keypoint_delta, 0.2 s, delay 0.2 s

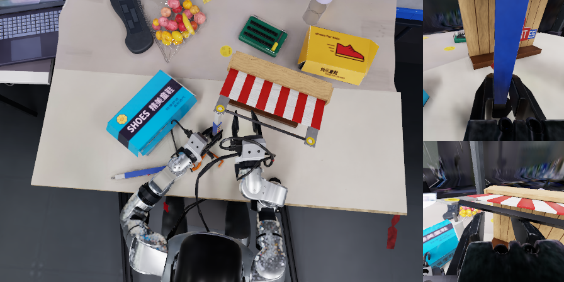R 87 660 195, -7 1 100, 100 -1 7, 36. L 25 856 204, 70 15 70, 71 -1 -71, 18. Camera 919, 1 98 19, 100 -1 0

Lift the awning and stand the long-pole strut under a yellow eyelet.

R500500500504500500496500500 L501502499489500512510500490
